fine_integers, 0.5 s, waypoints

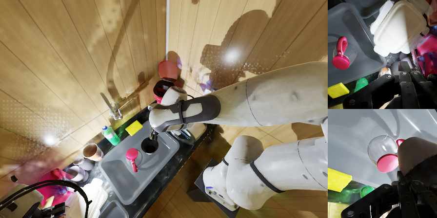R 399 -146 284, 13 44 -89, -68 70 24, 3. L 382 263 405, 19 -9 -98, 43 91 0, 0. Camera 150 0 921, 43 -43 -79, -71 -70 0
39887,-14556,28379,-9852,26233,5371,299,38233,26279,40495,6393,28652,-680,0

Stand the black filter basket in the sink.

38684,-10134,16078,-11740,25583,5596,0,38224,26251,40492,6416,28659,-676,38
